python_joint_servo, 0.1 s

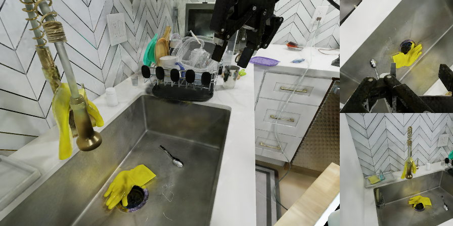R joints 11 -44 15 -137 24 106 28, 309 244 512, 7 29 -96, 17 94 29, 61. Camera 85 534 618, 70 -47 -54, -56 -83 0
arm.servo_j([0.185, -0.767, 0.258, -2.398, 0.420, 1.844, 0.493])
arm.gripper.move(0.061)

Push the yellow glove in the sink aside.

arm.servo_j([0.206, -0.714, 0.285, -2.451, 0.439, 1.967, 0.440])
arm.gripper.move(0.020)
